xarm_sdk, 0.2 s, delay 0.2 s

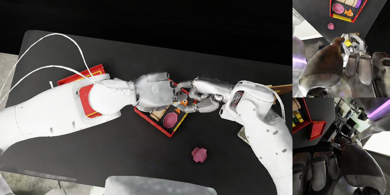R 405 -22 259, -50 70 -50, -86 -47 19, 15, tips -45 -83 193, -43 -106 194, -26 -77 96, -8 -80 90, 10 -87 79. L 401 -1 300, 16 -35 -92, 59 -72 37, 34, tips -48 74 194, -47 116 195, -25 79 99, -6 81 93, 14 87 84. Camera 257 46 1030, 19 3 -98, 18 -98 0
right.set_servo_cartesian([404.7, -22.4, 258.9, 158.9, 57.4, -79.2])
right.set_gripper_position(132)
right.move_thumb(-45.4, -83.1, 192.5)
right.move_index(-43.5, -106.2, 194.0)
right.move_middle(-26.4, -77.1, 95.7)
right.move_ring(-8.4, -80.3, 90.1)
right.move_little(9.8, -86.6, 79.1)
left.set_servo_cartesian([401.4, -0.6, 299.8, 158.2, 5.3, 37.0])
left.set_gripper_position(295)
left.move_thumb(-48.4, 74.3, 194.3)
left.move_index(-46.7, 116.0, 194.8)
left.move_middle(-24.7, 79.2, 98.6)
left.move_ring(-5.5, 81.1, 93.2)
left.move_little(13.8, 86.8, 83.6)

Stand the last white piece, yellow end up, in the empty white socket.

right.set_servo_cartesian([404.8, -22.4, 258.7, 158.9, 57.4, -79.3])
right.set_gripper_position(0)
right.move_thumb(-45.5, -83.0, 192.6)
right.move_index(-43.4, -106.1, 193.9)
right.move_ring(-8.3, -80.2, 90.3)
left.set_servo_cartesian([402.4, -2.9, 294.2, 158.2, 5.3, 37.1])
left.set_gripper_position(318)
left.move_thumb(-48.3, 74.5, 194.2)
left.move_index(-46.6, 115.8, 194.7)
